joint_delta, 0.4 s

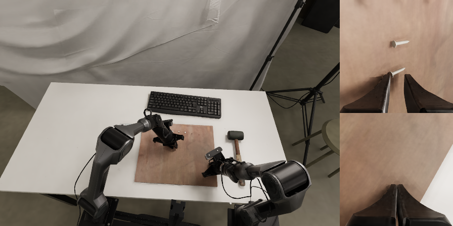R joints 33 93 -14 -9 -12 4, 222 -185 21, 41 24 -88, 50 -86 0, 0. L joints -25 123 -76 -42 47 6, 311 3 28, -11 -45 -89, -9 -88 46, 16. Camera -104 15 946, 56 2 -83, 5 -100 1

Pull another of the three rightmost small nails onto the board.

R499515513507532492500 L429411552653342451501
